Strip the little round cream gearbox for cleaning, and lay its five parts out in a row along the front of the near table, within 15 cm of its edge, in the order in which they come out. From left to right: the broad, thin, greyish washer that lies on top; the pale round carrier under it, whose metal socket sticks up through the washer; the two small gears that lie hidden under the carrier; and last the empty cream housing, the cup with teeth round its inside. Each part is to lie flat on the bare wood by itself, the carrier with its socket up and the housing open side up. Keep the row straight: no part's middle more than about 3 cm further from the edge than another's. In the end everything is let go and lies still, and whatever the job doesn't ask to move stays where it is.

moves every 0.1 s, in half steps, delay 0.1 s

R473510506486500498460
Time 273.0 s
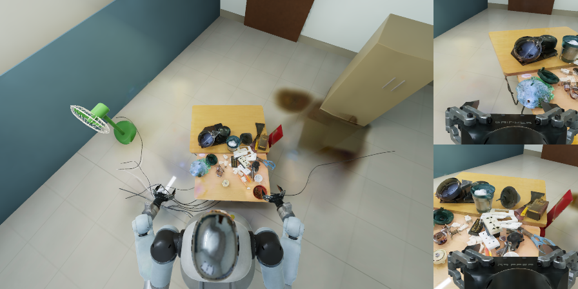C566 R580798307481557580597501522104e567759161 L415798310523557579596499474104e425762165

R445522510473502496460
R442506517481498495460e682406514
R436524501477496493474e720374555
R430532502473498494487
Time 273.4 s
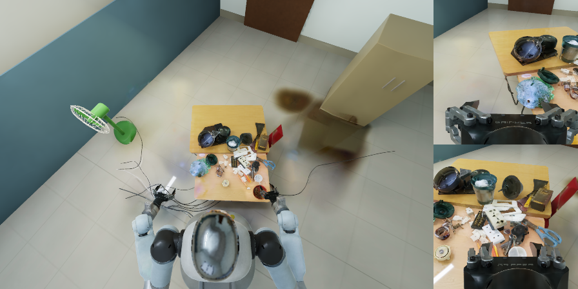C566 R573800309485567572598502519060e589750166 L415798310523557579596499474104e425762165

R426530503471496494494e688416654
R426530505471496494500e650450684
R429526512475498494500
R436520515479498493500
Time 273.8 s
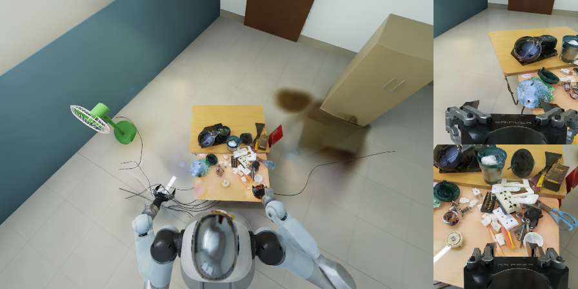C566 R560807310488581557598503518051e623736195 L415798310523557579596499474104e425762165

R436520519479498495500e526540664
R436524521477498495500e504546667
R443524523479498493500
R439526525477500493500e462568643
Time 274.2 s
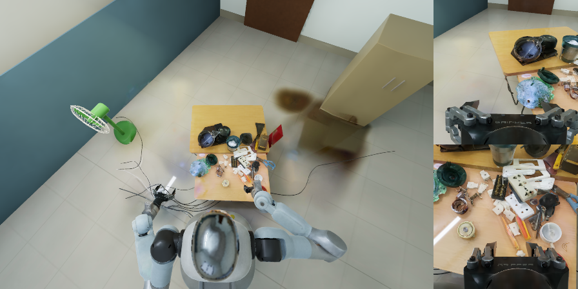C566 R547813311491590542598502517051e627745225 L415798310523557579596499474104e425762165

R435530526477500495500
R445528526479500495500
R444534520477500495500e466490638
R447538522477502493500e472450656
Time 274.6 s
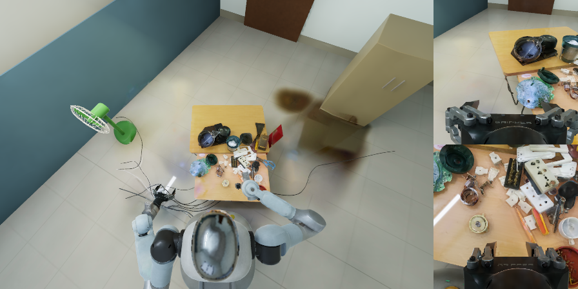C566 R534819313493597524599503517051e617756250 L415798310523557579596499474104e425762165

R459534524478502491500
R456540520479502493500
R456546519477502493500e441482597
R460546516477502493500e442482587
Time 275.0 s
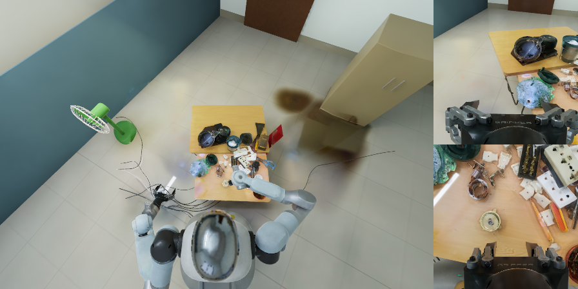C566 R524827316497600507599502515051e610751274 L415798310523557579596499474104e425762165

R469546523489502494500
R472548518
R475544506e474496528
R480536501e480482531
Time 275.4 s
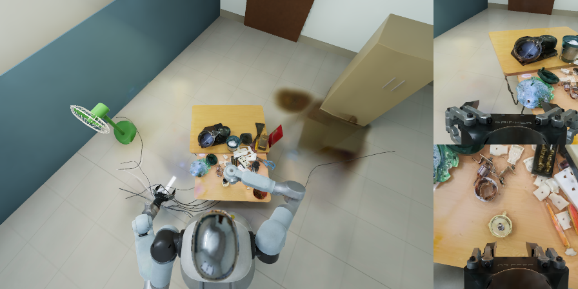C566 R516836318499600500599501514051e600751285 L415798310523557579596499474104e425762165

R489526510
R491522509
R492520503e491478522
R494518499e492468527
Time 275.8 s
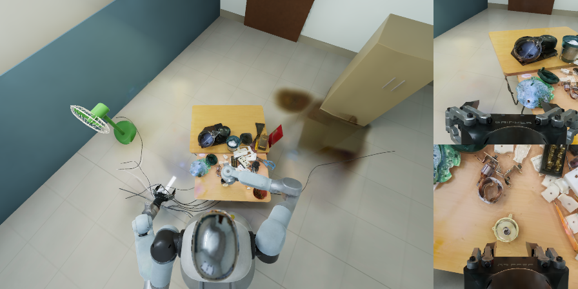C566 R513841319499600500599501514051e597749289 L415798310523557579596499474104e425762165

R501512506
R499510506
R496512503e491476522
R494512501e488468526
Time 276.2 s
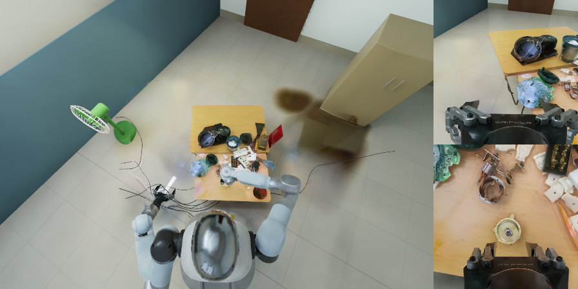C566 R512844319499600499599501514051e596745293 L415798310523557579596499474104e425762165

R501508506
R501504504
hold
Re499490506
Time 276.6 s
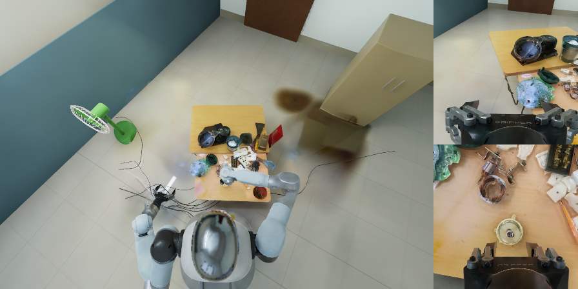C566 R512846319500600500599500514051e595742295 L415798310523557579596499474104e425762165

Re499490506
hold
hold
hold
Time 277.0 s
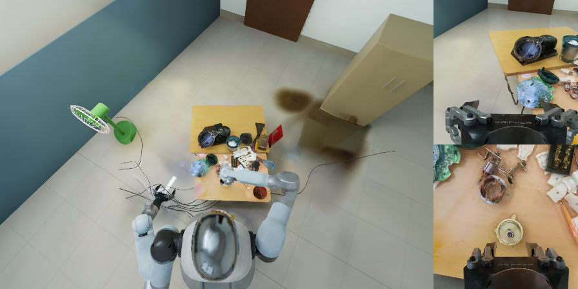C566 R512846320500600500599500514051e594741296 L415798310523557579596499474104e425762165

R497510510
R495522521
R496528517
R501532506e486494512
R502528498e490490512
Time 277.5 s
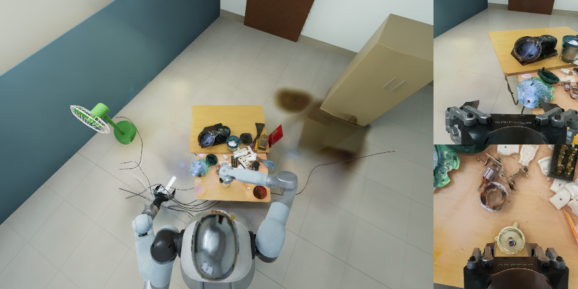C566 R510849322499600500599501514051e592742297 L415798310523557579596499474104e425762165

R505518503
R503510504
R502508502
R502506498
